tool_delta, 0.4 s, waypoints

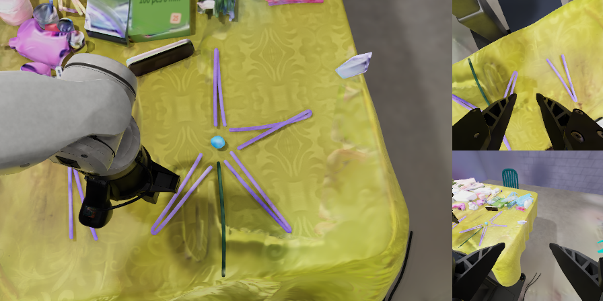R 404 522 197, -38 60 71, 88 0 47, 82. L -127 715 221, 0 100 -1, -96 0 27, 36. Camera 792, 0 93 37, 100 0 0

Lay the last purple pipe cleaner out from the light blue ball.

L505587532501499451501
